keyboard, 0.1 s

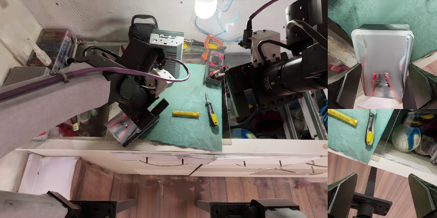R 200 390 198, -13 91 38, 95 0 32, 86. L -89 502 223, 17 96 24, 67 7 -74, 79. Camera 567, -2 90 43, 100 2 0

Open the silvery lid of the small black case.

L> a1 r1 k1 l1 x3
